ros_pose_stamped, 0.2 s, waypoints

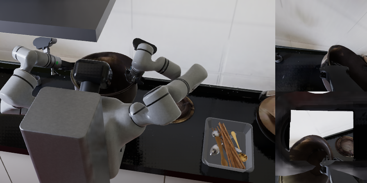R 362 -77 244, 51 20 -83, -14 -94 -32, 18. L 400 195 242, 64 -34 -69, -11 -93 35, 17. Camera -746 -289 1234, 72 13 -68, 17 -98 0
right_pose: {position: {x: 0.3616, y: -0.0771, z: 0.2439}, orientation: {x: -0.951, y: 0.113, z: -0.254, w: 0.138}}
right_gripper: {position: 0.0182}
left_pose: {position: {x: 0.4002, y: 0.1946, z: 0.2425}, orientation: {x: 0.918, y: 0.013, z: 0.349, w: 0.188}}
left_gripper: {position: 0.0171}

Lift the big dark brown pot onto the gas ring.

right_pose: {position: {x: 0.3674, y: -0.0746, z: 0.2632}, orientation: {x: -0.946, y: 0.109, z: -0.266, w: 0.149}}
right_gripper: {position: 0.0000}
left_pose: {position: {x: 0.4048, y: 0.1952, z: 0.2621}, orientation: {x: 0.912, y: 0.006, z: 0.366, w: 0.186}}
left_gripper: {position: 0.0000}
